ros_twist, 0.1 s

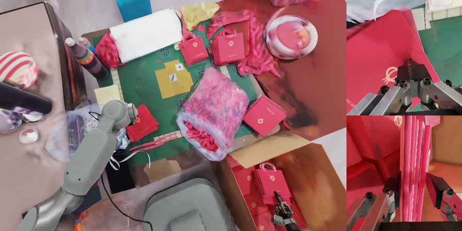R -64 -524 -69, 73 -23 -64, 61 -20 77, 36. L 586 54 71, 19 -2 -98, 97 -14 19, 0. Camera 365 -84 859, 19 -7 -98, -34 -94 0

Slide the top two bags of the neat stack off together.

right_twist: {linear: {x: -0.005, y: 0.005, z: -0.067}, angular: {x: 0.00, y: 0.00, z: 0.00}}
right_gripper: {position: 0.000}
left_twist: {linear: {x: 0.004, y: -0.005, z: 0.036}, angular: {x: 0.00, y: 0.00, z: 0.00}}
left_gripper: {position: 0.000}
